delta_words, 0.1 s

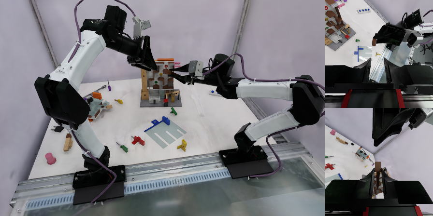R 39 403 723, -98 -14 11, 17 -77 61, 19. L -42 356 689, 79 51 33, 58 -44 -69, 40. Camera 727, 0 63 77, 100 0 0

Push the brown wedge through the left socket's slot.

R left 14 down 4 near 11 tipaway 3 ccw 6 tipright 4 close 19 L right 0 open 1
